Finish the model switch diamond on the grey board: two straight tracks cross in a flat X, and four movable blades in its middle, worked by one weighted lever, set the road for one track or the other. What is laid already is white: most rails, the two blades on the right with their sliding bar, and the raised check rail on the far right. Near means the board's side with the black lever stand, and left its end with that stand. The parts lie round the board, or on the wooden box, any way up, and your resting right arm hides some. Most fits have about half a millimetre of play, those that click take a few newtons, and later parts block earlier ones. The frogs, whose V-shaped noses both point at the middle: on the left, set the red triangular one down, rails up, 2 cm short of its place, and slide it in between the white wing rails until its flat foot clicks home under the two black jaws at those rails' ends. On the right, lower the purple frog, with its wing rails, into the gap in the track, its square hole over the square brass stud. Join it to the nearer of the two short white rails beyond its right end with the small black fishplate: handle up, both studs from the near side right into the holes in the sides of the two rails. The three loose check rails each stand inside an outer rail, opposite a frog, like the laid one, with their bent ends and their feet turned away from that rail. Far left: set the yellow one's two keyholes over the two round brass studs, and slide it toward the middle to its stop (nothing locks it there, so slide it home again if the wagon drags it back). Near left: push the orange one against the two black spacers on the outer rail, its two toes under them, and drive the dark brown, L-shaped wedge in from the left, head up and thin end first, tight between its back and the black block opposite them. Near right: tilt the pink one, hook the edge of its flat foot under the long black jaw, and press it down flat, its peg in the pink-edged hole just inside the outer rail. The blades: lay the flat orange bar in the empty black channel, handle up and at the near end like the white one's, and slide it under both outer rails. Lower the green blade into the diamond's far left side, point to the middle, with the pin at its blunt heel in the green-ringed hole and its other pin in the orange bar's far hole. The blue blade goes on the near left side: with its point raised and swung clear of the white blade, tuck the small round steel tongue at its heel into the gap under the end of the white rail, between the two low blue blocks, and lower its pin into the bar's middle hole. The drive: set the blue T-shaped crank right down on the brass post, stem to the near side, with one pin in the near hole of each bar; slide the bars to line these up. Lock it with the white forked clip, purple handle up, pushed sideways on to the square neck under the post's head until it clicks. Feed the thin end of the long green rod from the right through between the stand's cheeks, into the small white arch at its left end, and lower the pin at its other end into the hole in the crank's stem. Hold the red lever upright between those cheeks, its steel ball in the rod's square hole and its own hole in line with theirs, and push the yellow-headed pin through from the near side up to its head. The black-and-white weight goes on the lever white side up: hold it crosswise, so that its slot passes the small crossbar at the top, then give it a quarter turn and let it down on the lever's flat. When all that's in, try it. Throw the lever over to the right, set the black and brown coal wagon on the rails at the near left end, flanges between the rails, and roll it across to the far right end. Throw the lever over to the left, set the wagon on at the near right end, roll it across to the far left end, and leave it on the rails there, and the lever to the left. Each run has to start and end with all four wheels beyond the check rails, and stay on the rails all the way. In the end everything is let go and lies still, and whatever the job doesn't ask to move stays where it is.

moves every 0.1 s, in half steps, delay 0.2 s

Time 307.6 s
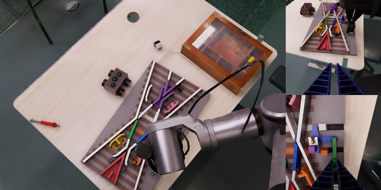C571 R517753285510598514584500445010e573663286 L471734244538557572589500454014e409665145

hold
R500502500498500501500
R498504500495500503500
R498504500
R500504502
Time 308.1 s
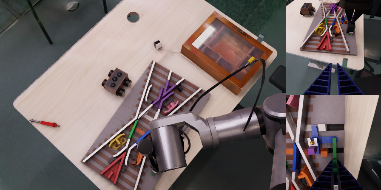C571 R517754285508599511584499446010e574663286 L471734244538557572589500454014e409665145

R500506500
R500506500
R500500500
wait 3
R500502500500500500515
R500500500500500500515
R500500500500500500510
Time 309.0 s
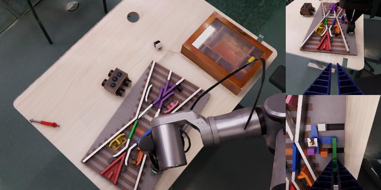C571 R517754285508599511584499445014e575662286 L471734244538557572589500454014e409665145

hold
hold
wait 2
R499480498 L489492514494492501500
R497458495 L477486527488484499500
R490436500 L474478541486480499504
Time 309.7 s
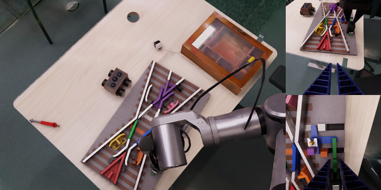C571 R517753284508599510584499445024e575661287 L470735244536560572590499456014e408666146

R483428502499500504500 L471484543486478499500
R483432504 L474484539490480500500
R482434506494502507500 L472488539490482500509
R476432507489504510500 L469490542490482500509e492516550
R472428512491506512500 L464490547490480500505
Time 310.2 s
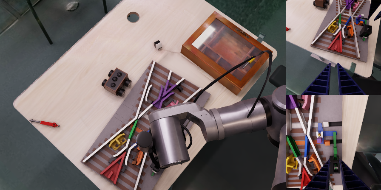C571 R515737283506600507583499444024e576655290 L463732253524569569596493474020e408671154

R480450508494502509500e501466513 L476494531494486501500
R475454509492502508500e497466514 L475496535496486501509
R468446507487504509500 L466500541492480500509
R459434515489508512500 L459496552491478502505
R471454511492506508500 L473496537494486501500
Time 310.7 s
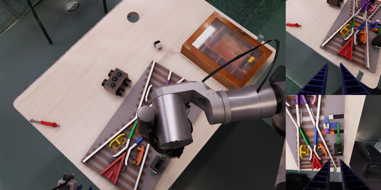C571 R508723284498600496581500441024e576648292 L456731262514574566599491490032e407675165

R466460513489504510500 L473498537496486501509e496502542
R456456512485506511500 L461504544494480501509
R442446517484508515500 L459502552493478503505
R463464510489504510500 L471500536496484501500
R458472511487506509500 L470502540496484501509
